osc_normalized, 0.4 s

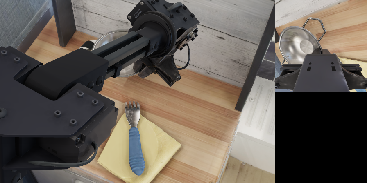R 361 10 75, 11 35 -93, -28 -89 -36, 5. Camera 5 -141 605, 49 22 -84, 41 -91 0

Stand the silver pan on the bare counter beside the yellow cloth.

[-0.187, -0.286, -0.007, -0.008, 0.011, -0.588, 1.00]
